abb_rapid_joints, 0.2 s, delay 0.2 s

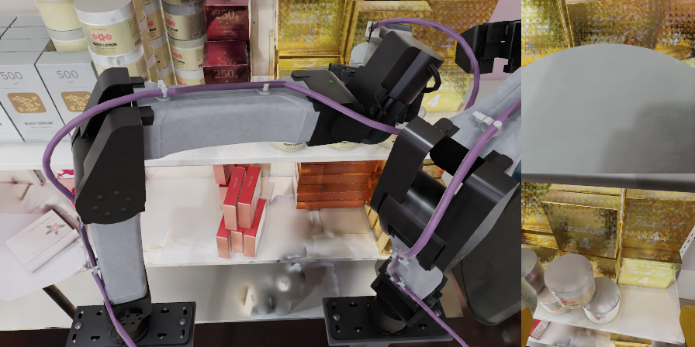R joints -57 70 92 -72 -57 -45, 247 -347 287, 89 16 -42, 17 -99 -1, 93. L joints -71 100 89 -16 -49 -22, 272 -196 208, 90 -31 -30, -32 -95 1, 90. Camera -245 8 567, 67 -2 -75, -4 -100 0
T_ROB_R: MoveAbsJ [-57.2,70.2,91.7,-71.7,-56.5,-44.5], vmax, fine, tool0;
T_ROB_R: g_MoveTo 92.5;
T_ROB_L: MoveAbsJ [-71.5,100.3,89.3,-16.4,-49.3,-22.0], vmax, fine, tool0;
T_ROB_L: g_MoveTo 90.1;

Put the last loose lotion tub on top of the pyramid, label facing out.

T_ROB_R: g_MoveTo 93.0;
T_ROB_L: MoveAbsJ [-68.0,102.9,91.9,-13.1,-44.0,-18.8], vmax, fine, tool0;
T_ROB_L: g_MoveTo 73.7;
